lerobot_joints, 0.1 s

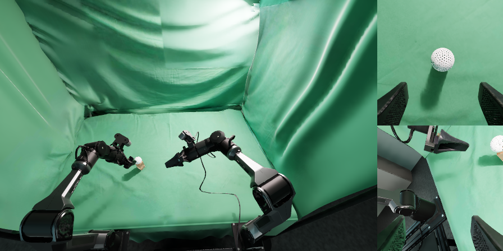R joints 25 94 -69 71 68 -49, 240 22 253, -16 89 -43, 61 -26 -75, 65. L joints -6 81 -62 -12 52 37, 320 240 166, 37 -26 -89, -57 -82 1, 74. Camera -109 -34 896, 65 -3 -76, -6 -100 -1
{"right_j1.pos": 24.6, "right_j2.pos": 93.8, "right_j3.pos": -69.3, "right_j4.pos": 71.1, "right_j5.pos": 68.1, "right_j6.pos": -49.0, "right_grip.pos": 65, "left_j1.pos": -6.2, "left_j2.pos": 81.4, "left_j3.pos": -61.6, "left_j4.pos": -11.6, "left_j5.pos": 51.8, "left_j6.pos": 36.5, "left_grip.pos": 74}

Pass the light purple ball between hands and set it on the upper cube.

{"done": true}
